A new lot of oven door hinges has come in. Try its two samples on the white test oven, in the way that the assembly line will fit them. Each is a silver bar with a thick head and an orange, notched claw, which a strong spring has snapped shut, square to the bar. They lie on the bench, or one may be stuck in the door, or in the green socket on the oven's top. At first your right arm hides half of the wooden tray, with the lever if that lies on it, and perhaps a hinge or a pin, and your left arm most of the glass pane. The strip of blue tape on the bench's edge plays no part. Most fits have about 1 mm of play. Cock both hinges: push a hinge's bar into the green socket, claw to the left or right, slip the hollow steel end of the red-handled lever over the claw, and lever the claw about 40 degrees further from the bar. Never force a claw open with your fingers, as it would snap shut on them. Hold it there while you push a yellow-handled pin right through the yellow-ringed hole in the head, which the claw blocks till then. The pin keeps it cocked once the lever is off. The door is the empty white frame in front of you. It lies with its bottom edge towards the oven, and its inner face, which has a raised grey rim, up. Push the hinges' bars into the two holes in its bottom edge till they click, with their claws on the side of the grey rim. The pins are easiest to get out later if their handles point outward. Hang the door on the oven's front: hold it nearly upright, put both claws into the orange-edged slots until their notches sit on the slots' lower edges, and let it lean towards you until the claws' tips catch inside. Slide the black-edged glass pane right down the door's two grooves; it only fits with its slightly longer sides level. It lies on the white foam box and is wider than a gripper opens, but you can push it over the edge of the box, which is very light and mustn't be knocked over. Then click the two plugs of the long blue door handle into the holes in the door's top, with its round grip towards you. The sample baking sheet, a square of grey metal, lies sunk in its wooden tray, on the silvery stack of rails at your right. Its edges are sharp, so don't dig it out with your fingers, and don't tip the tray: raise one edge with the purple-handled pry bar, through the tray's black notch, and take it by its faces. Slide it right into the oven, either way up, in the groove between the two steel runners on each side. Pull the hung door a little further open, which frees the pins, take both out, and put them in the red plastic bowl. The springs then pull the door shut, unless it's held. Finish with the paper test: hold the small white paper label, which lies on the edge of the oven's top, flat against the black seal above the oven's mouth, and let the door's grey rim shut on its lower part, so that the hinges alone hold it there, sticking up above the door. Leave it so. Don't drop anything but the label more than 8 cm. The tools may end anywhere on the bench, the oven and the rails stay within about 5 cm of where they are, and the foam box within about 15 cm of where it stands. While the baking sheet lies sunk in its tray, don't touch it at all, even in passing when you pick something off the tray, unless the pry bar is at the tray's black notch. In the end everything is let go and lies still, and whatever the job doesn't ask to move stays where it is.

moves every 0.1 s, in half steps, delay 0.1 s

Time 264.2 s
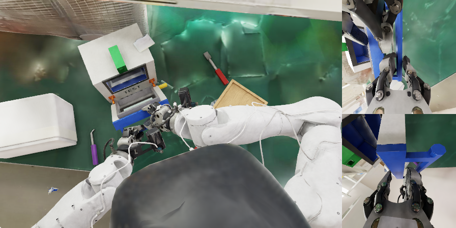C578 R479711288433568530529562427040e601675275 L473721278522570568532560427016e400677182

R567462506498500493500
R567478526497498491500
R564490536497500491500
R558498544497500491493
R555510548495500488493
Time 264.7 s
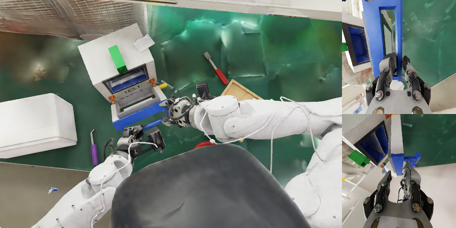C578 R495706291437574525535556425037e613666272 L473721278522570568532560427016e400677182

R552514555497502489495
R540526554497502491500
R531540555495502490500
R526546552495502490500
R513550548496504493500e484522504
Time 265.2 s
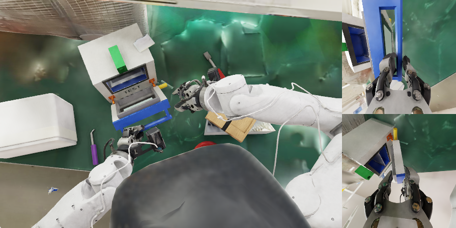C578 R505713305445580523540549423033e616663271 L473722278522570568532560427016e400677182

R501556544496504493500e472530508
R497560539494504492500
R490562539492506491500
R483562537492506491500
R480556532492504493500
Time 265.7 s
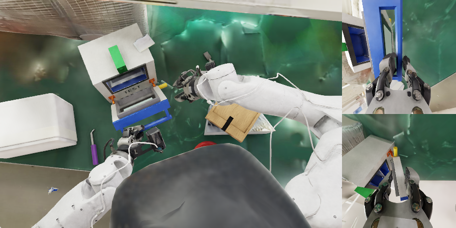C578 R504726314451584522539544419033e610668273 L473722278522570568532560427016e400677182

R487536521495504496500
R488528519497504495500
R484526518495504494500
R483524516495502496500
R487520515497502497500
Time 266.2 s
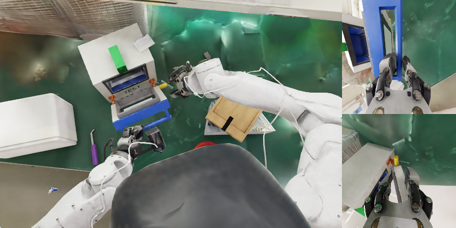C578 R500735320455587519538538416033e601672277 L473722278522570568532560427016e400677182

R490516512
R493514510497502497500
R493512508e486492512
R493510508e488490513
R493510508499500498500
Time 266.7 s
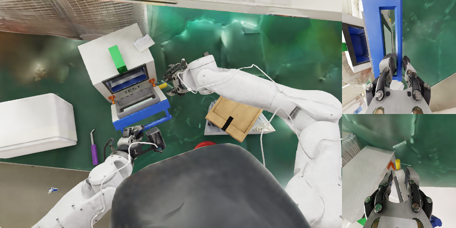C578 R498738322457589518538536415033e597673278 L473722278522570568532560427016e400677182

R493510508
R496506505
hold
hold
hold
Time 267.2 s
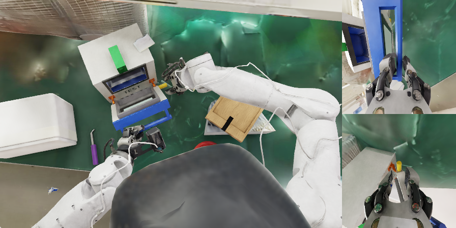C578 R497740323458589518538535414033e594673280 L473722278522570568532560427016e400677182

hold
R495514503498502501500
R490524505
R491528503498502501500
R494520500
R496516501
R496514501
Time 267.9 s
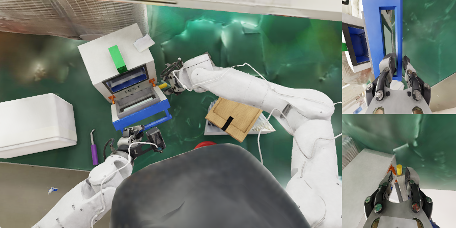C578 R495744325457589517537534414033e592674280 L473722278522570568532560427016e400677182

R496516501
R496516501
R494516500
R494512500
R498508499499500502467e498492506
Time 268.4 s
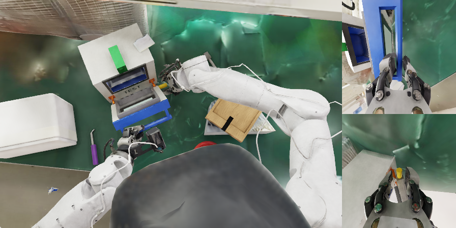C578 R493748325457589517537534413033e590675280 L473722278522570568532560427016e400677182

R500504500499500502467e503492505
R505500504501500498480
R503500503500500500486
R502500501500500500486
R502500501500502500486
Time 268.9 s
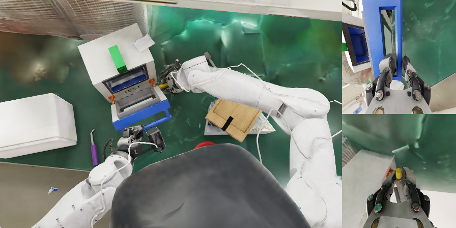C578 R493748325456588516537534414015e590674280 L473722278522570568532560427016e400677182

hold
hold
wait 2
R520500508
R541498517
R559480499493508494490
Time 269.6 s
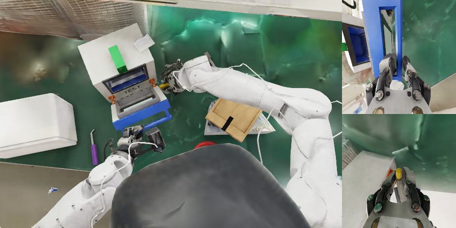C578 R496748326456588516536534413015e592673280 L473722278522570568532560427016e400677182

R562464473488514490490
R560446447484516489490
R563438435481520486490
R545444434482514490490
R529454440487510494490
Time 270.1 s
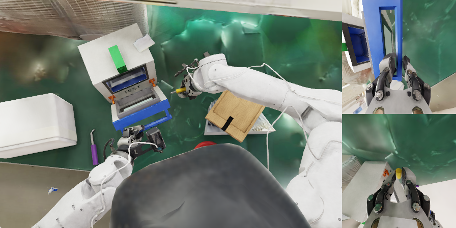C578 R513736314468594508524517404015e604668277 L473722278522570568532560427016e400677182

R524464440487508494490
R513476462491504495490
R512480462491506495490
R515478442487508494490
R517476430485508495490
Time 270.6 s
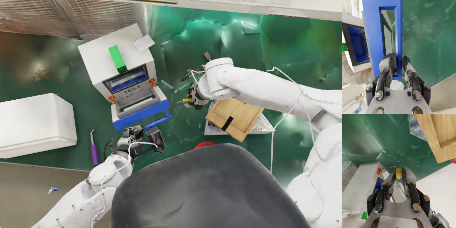C578 R517731303473596501518506402015e609665276 L473722278522570568532560427016e400677182

R511484457490506497490
R511492457491506495490
R512494439487510494490
R515492423485512495490
R511496449489506497490e511484499
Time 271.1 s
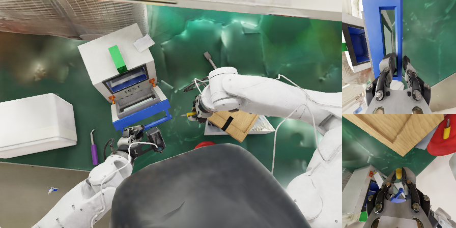C578 R521727286477597492507493401015e612663274 L473722278522570568532560427016e400677182

R513502450490506497490e513484498
R517504443491512495490
R521508425487514496490
R514506448490508497490
R517512451490508497490
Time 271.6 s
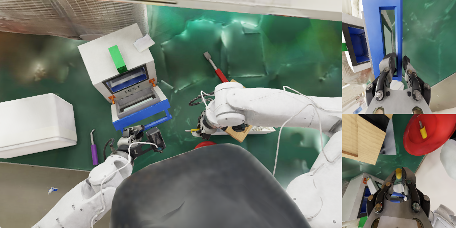C578 R524727274479597486498485401015e616661272 L473722278522570568532560427016e400677182

R522518442490512499490
R526524426488514498490
R517516449492508498490
R518522453493504502490
R523532451496506507490
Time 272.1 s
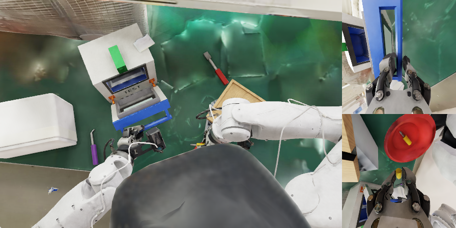C578 R529731262478596481489479403015e621660267 L473722278522570568532560427016e400677182

R534542437492506506490
R522528454493504504490
R519536464494502505490
R516544467498502508490
R522548463496502505490
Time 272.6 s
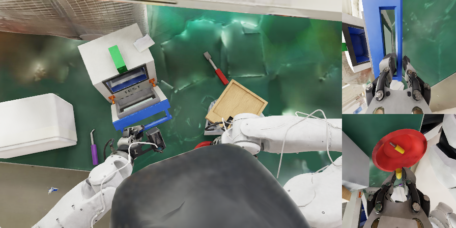C578 R534741252470593480486475404015e628658260 L473722278522570568532560427016e400677182

R514532473
R509528484
R502530492
R502528494
R500522494
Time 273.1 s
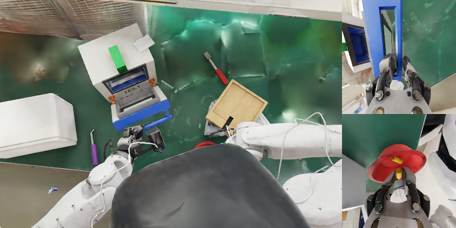C578 R536749249469593479486474404015e629659258 L473722278522570568532560427016e400677182

R499518496
R497516495
R499516496
R500516494
R500516494
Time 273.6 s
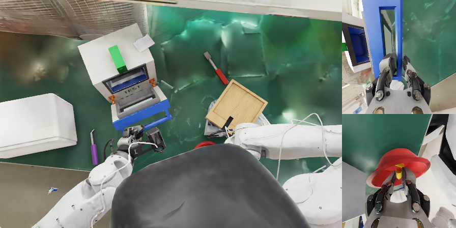C578 R536752249469593480486474404015e628660258 L473722278522570568532560427016e400677182

R498510493
R497504495
R499500496
hold
hold
R499500498499500502514
